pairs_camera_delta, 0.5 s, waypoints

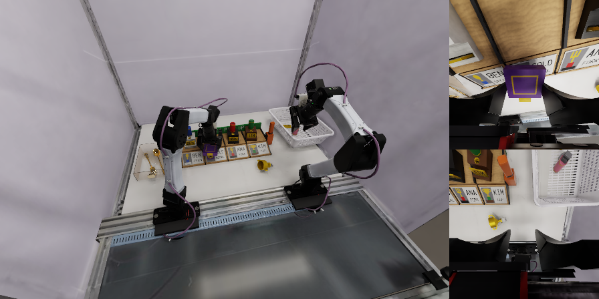R 363 -104 889, -10 24 96, 98 -14 14, 60. L -77 -4 1004, 3 48 87, 100 1 -4, 78. Camera 756, 0 -74 -68

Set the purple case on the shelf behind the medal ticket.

R: position x=+0 y=+0 z=+0 rotation rx=-0.1 ry=+0.0 rz=+0.0 grip=+1 | L: position x=+7 y=-86 z=+54 rotation rx=+1.5 ry=-9.7 rz=-8.4 grip=-41
